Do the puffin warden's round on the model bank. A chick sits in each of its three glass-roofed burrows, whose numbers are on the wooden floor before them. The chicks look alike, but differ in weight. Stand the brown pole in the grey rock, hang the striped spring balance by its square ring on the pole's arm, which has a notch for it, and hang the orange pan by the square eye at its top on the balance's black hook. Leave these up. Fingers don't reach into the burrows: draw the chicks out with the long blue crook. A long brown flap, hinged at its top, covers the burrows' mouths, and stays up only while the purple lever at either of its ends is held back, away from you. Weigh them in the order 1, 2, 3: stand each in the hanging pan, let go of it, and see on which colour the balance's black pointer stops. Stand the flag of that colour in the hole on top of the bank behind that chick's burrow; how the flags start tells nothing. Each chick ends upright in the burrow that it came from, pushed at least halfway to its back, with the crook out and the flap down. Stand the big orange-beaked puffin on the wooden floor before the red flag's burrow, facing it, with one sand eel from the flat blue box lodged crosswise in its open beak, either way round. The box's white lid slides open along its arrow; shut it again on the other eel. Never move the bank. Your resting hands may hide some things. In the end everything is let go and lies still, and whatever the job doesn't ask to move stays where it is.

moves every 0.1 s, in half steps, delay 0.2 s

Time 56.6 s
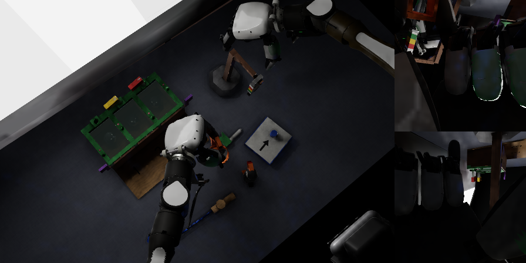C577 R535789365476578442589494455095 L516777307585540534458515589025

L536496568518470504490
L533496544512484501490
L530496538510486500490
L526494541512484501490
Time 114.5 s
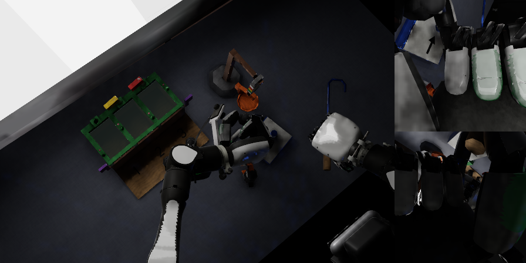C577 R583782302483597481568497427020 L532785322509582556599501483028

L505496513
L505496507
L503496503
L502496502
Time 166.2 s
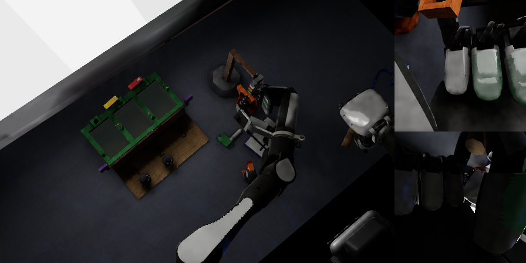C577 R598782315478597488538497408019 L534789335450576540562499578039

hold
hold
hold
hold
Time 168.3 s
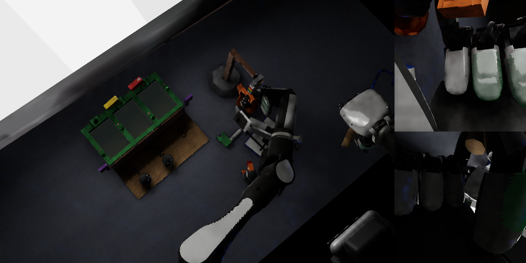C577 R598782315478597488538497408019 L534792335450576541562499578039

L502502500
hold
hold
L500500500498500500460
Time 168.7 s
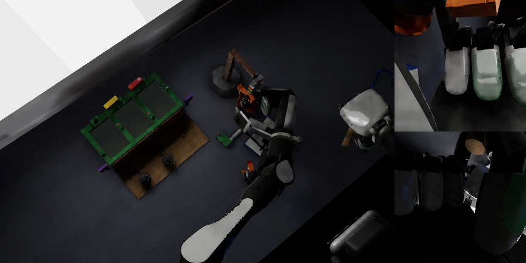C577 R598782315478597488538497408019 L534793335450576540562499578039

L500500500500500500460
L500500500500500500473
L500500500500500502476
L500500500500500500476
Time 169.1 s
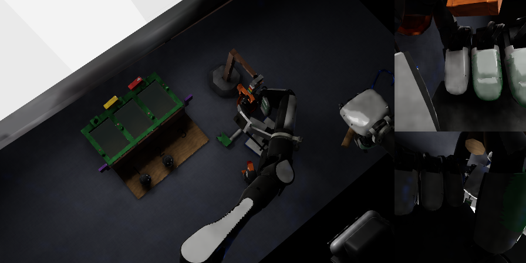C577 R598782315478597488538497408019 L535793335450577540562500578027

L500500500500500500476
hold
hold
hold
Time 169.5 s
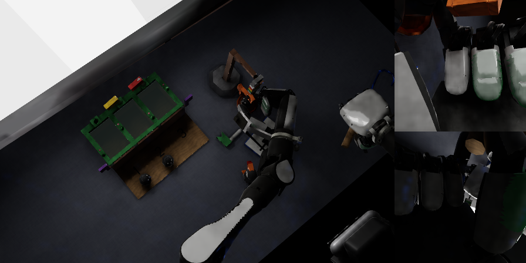C577 R598782315478597488538497408019 L535793335450576540562500578027

hold
L500482498
L500466498
L501460496502498498490
L497460495
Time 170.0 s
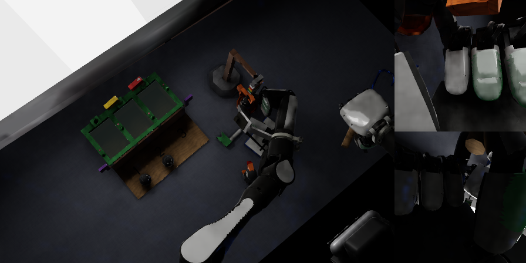C577 R598782315478597488538497408019 L535792334450577539563501578027

L489466483
L486470472
L479478466
L475484464
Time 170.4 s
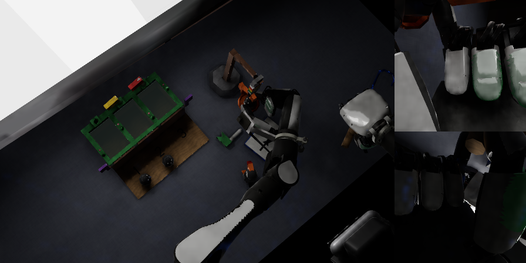C577 R598782315478597488538497408019 L536786331450577540562500578027

L474492461
L477496458
L477496458
L474492459500496500490
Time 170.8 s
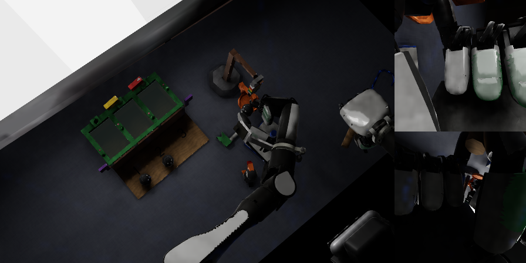C577 R598782315478597488538497408019 L533784325450577540562500578027

L469484472500486500490
L466474488502476500490
L458476495504468501490
L453482498502462502490
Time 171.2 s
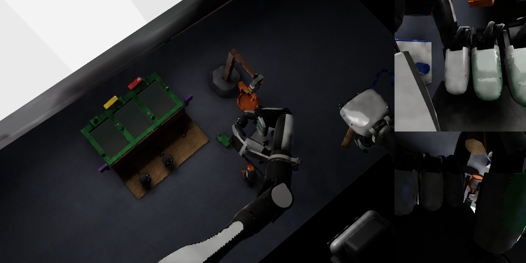C577 R598782315478597488538497408019 L528783319447577535556501583027

L456500486498460502490
L455510480498458500490
L459510474500460500490
L459506472500460502490
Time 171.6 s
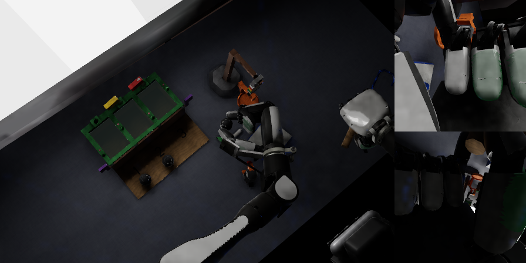C577 R598782315478597488538497408019 L518782316439577519531502595027

L460504477502460502490
L463504481502460500490
L467506490502460500490
L468510495502458500490
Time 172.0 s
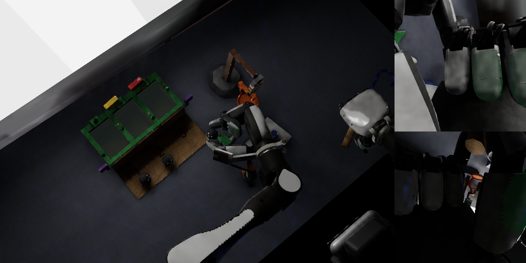C577 R598782315478597488538497408019 L510784311436577501504502600027

L471512500503458503490
L473512500503460503490
L479512501502460500490
L481512502502460500490
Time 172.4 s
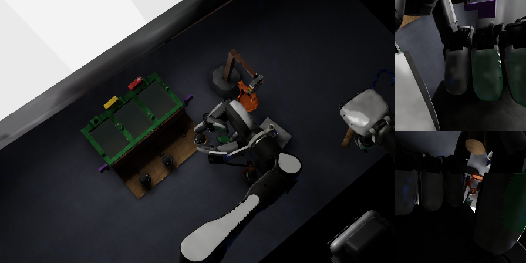C577 R598782315478597488538497408019 L503787309438576484476501597027

L487512505502460500490
L492514506502462500490
L501518506502474500490
L507520506502486502490
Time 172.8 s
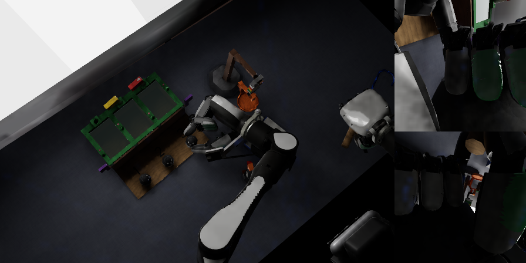C577 R598782315478597488538497408019 L498790309445577468451502587027

L507522504500492500490
L506514501
L502512500
L502512500
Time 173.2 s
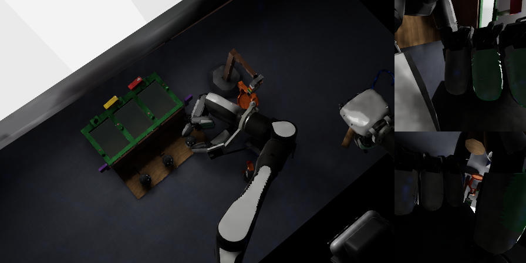C577 R598782315478597488538497408019 L499793309447577464445501583027

L500514500
L500516500
L500514500
L500508502
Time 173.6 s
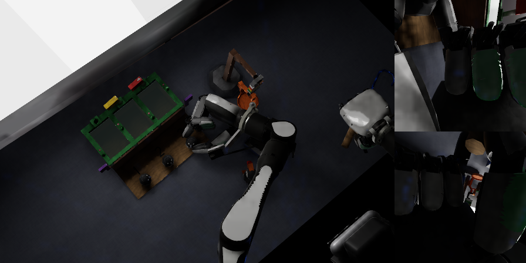C577 R598782315478597488538497408019 L499796309447577464444501583027

hold
hold
hold
L500504500
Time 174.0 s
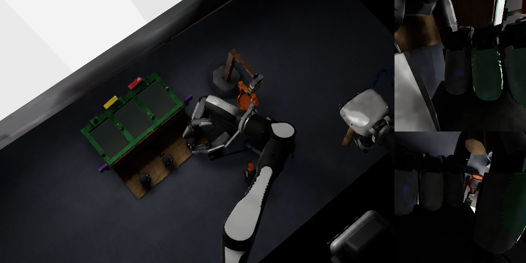C577 R598782315478597488538497408019 L499797309447577463444501583027

L500510500
L502514500
L502516500
L502510500
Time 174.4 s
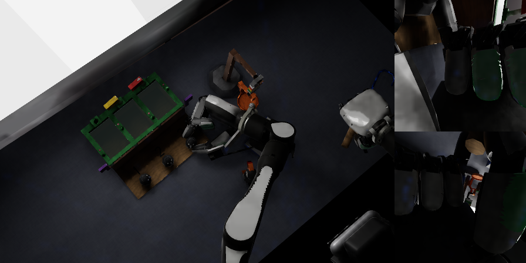C577 R598782315478597488538497408019 L499798309447577464444500583027

L500500500
hold
hold
hold
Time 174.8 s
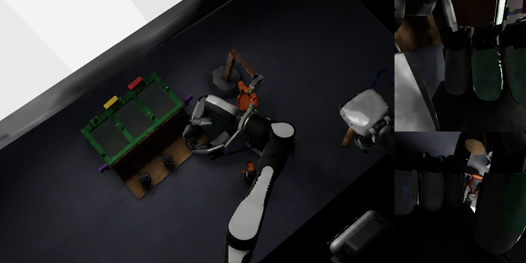C577 R598782315478597488538497408019 L499798310446576464445500583027

L498502500500498500523
L498502500500498500523
L500502500500500500519
L500500500500500500511
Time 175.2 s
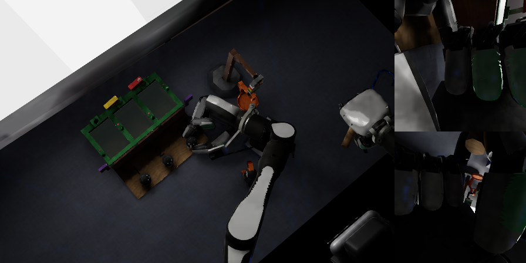C577 R598782315478597488538497408019 L499798310447576464444500583033

L500500500500500500508
L500500500500500500506
L500500500500500502505
L500500500500500502505
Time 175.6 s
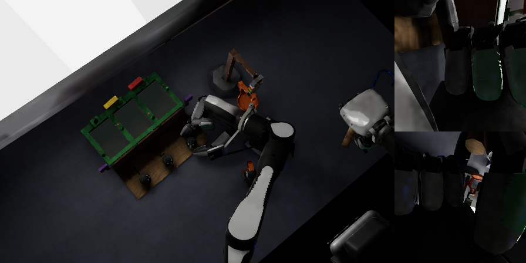C577 R598782315478597488538497408019 L499798310447576464444500583039

hold
hold
hold
hold
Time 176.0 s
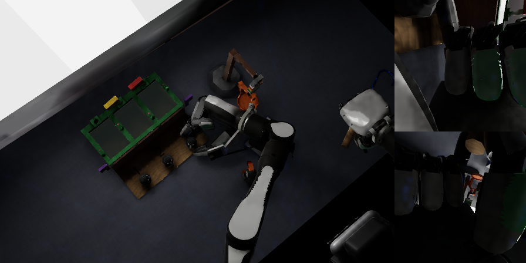C577 R598782315478597488538497408019 L499798310446576464444500583040

hold
L498478500
L498456500
L496444499502500498528
L490438500504500499528
R481498485498496502490 L481454483507504495522
R462498469497490503490 L478474470510508490513
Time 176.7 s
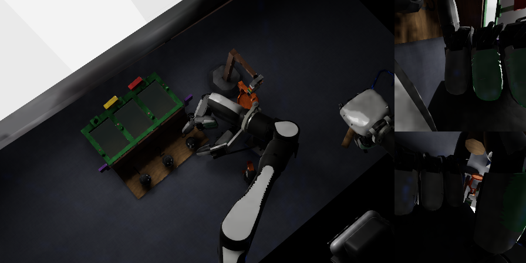C577 R598782315478597488538497408019 L500790310446577465446500584055

R440494456496486507490 L468486462509512486508
R432496446494482509490 L458488458509512486506
R432494448493484511490 L454488461509512488505
R436492448494484509490 L448490466509512486505
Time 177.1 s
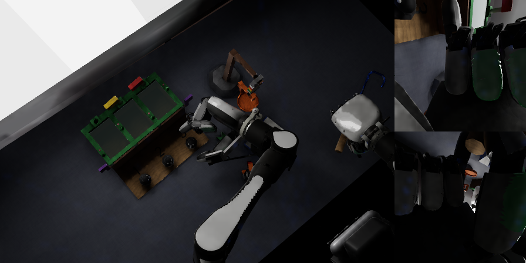C577 R590781310478596486547498412019 L498787305451584475452499588063

R434490448494484509490 L445490471508514483505
R430488445494482509490 L439488470508514483500
R450492458496488507490 L450488476506508491500
R450490458494488507490 L450488474506506491500
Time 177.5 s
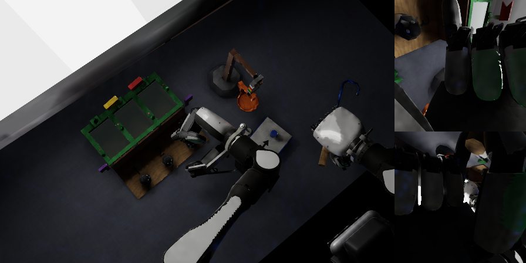C577 R579779302476596482557499418019 L492786301460590485462499593064

R447488455495484505490 L454492475507510485500
R432482448494480509490 L451492472508514481500
R450490458494486509490 L452490475506508491500
R450490460494484507490 L450488468504506491500
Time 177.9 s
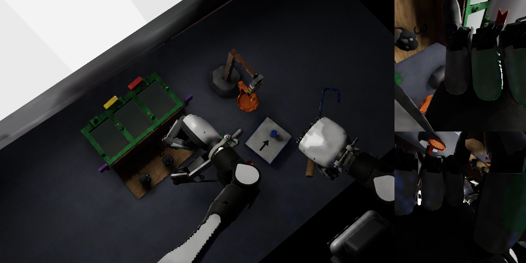C577 R569777295475595479564500423019 L486786298469595493470497595065

R443490460497480503490 L456492467506510485500
R426484456496478507490 L457494464506514481500
R446490465496484507490 L456492467504506491500
R446492467497484505490 L454490467502504492500
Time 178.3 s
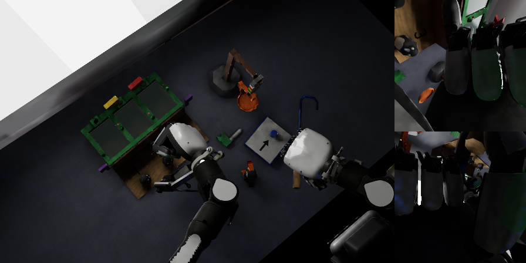C577 R560775288475594475572501431019 L481785294479598499478496597065

R440490466498480502490 L462490471503508486500
R425486462497478505490 L464492469502512482500
R444488467497482505490 L463490471500506490500
R449494462498482502490 L457488472500504490500
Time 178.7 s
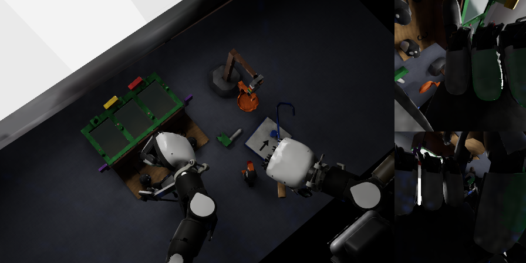C577 R549773283477593471580502440019 L476784290488599502484496599065

R444496457498480500490 L460490477501506486500
R432494450496476501490 L456488476502508484500
R448494457496480501490 L458488478500502490500
R453502456496482499490 L456488476500502492500
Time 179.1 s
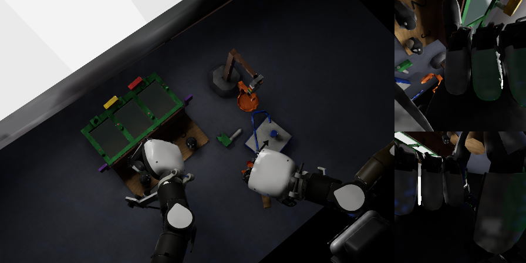C577 R540772277481593468587501450019 L471783286499600503490497599065

R450508450497480495490 L462490477499504485500
R439510443497478495490 L461490473498508483500
R454504450496484499490 L464490479500504490500
R456506451497484497490 L464490477500504490500
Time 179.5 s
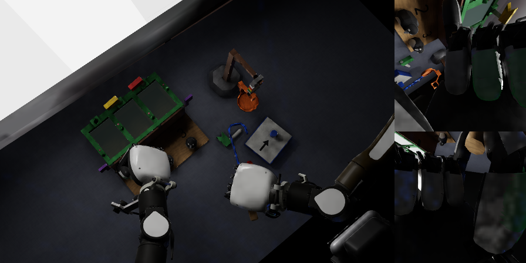C577 R531774269488593465592498461019 L466783282508600502494499600065

R450512448497482495490 L469492474499506485500
R440514439497482495490 L467492472500508484500
R458508451497486497490 L468492478500504490500
R463512446500484498490 L471492475501502488500
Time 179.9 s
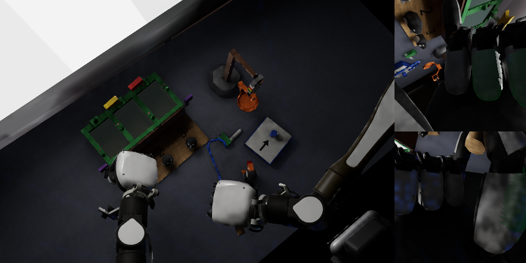C577 R522776261494593464595495470019 L462781279518598500500500600065

R462520442502482498490 L474492471499506485500
R456526431502482498490 L471492467500508484500
R470518444502486498490 L471492475500504490500
R476522443506486499490 L471492485499502494500
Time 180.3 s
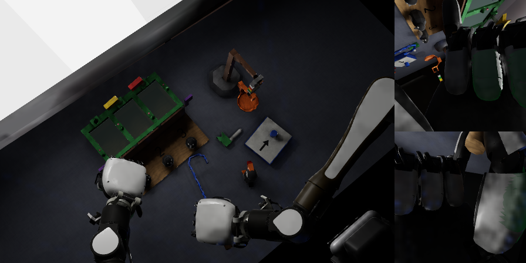C577 R515779252499594465598493479019 L458780274528596499504500600065

R475528439510484500490 L475494492500504492500
R472532434510482502490 L476494497500506492500
R477534431508482502490 L475496513
R479532438510484502490 L473498529
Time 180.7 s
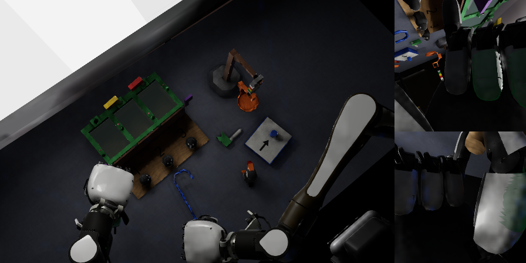C577 R511784243502596471599495488019 L453779272534594498506500600065

R489520459506490501490 L484498527
R488514483 L487498530
R482514506 L483496529
R482510516 L486496526
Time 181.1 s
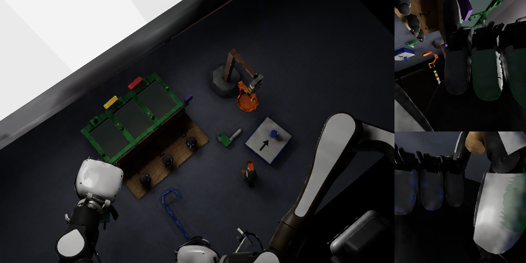C577 R508788234504596474600495496019 L449779275534594497507501600065

R486510517 L486498524
R489508514 L489502522
R489508512 L489502522
R491506510 L492502517
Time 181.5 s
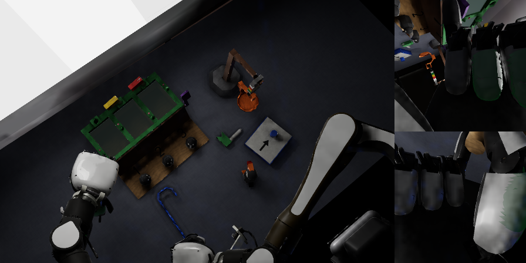C577 R505790237503597474600496495019 L445779279534594498507500600065

R492504508 L495504513
R492504506 L493506513
R494504507 L493508513
R494504507 L491510512
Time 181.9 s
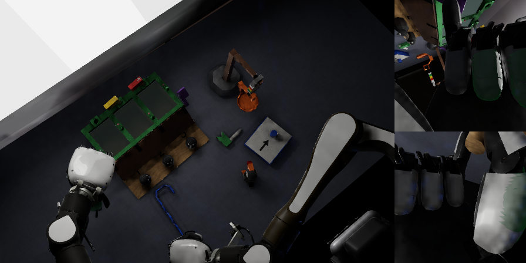C577 R504791239503597474600496495019 L444779281534594498507500600065

R495502505 L494508509
R497502505 L499506506
R498500502
hold
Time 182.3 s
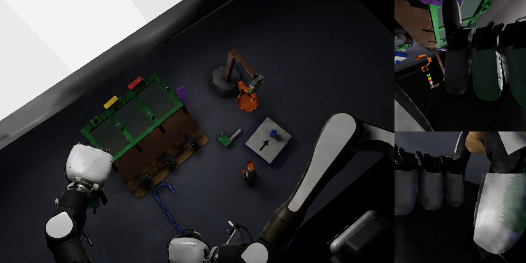C577 R504792240503597475600496495019 L442781283534594498507500600065

hold
L499504504
L496508507
L494510509
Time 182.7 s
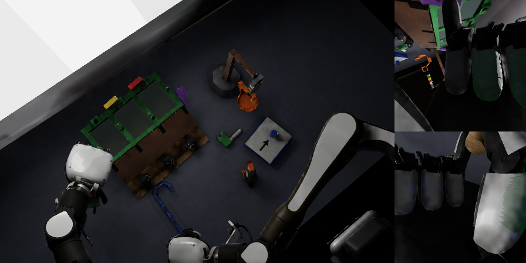C577 R503792240503597475600496495019 L442781283534594498507500600065

L494512507
L496514507
L497514505
L497516503
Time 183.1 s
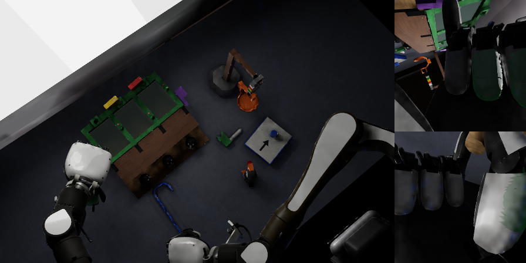C577 R503792240503597475600496495019 L441783285534594498507500600065

L499516504
L501514504
L500500500500500500500
hold
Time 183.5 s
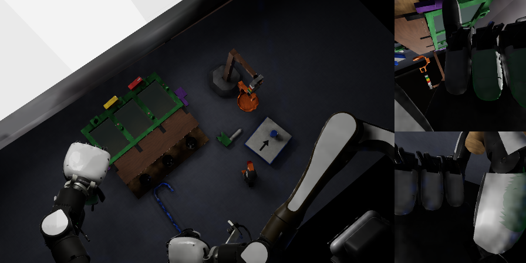C577 R503792240503597475600496495019 L441783285536593499507498600065

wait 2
R497500505503494505490
R495500513506490508490
R492500519505490507490
R491500523503494505490
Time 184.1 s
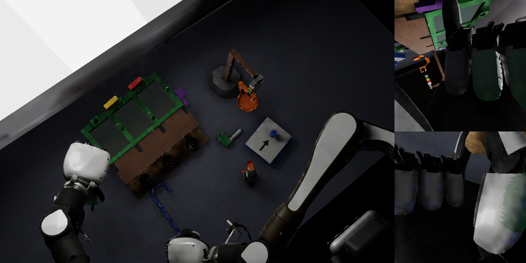C577 R502792241501597477600499499019 L441783285536593499507498600065

R484500525
R479498528
R472498535
R467496538
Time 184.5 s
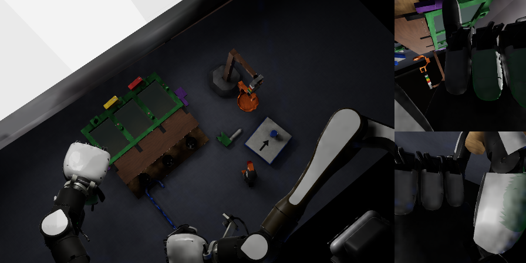C577 R500792244500597478600501503019 L441783285536593499507498600065

R466496541
R466496541
R466498540
R466498540
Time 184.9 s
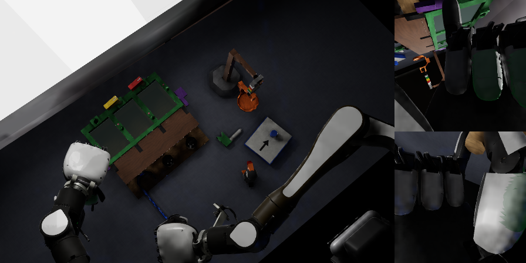C577 R494792250500598478600501502019 L441783285536593499507498600065

R467496536
R467496536
R465496535
R465496535
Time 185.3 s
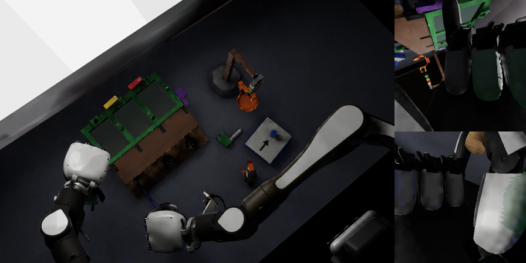C577 R489792257500598478600501502019 L441783285536593499507498600065

R467496536
R468496534
R468496534
R468496532
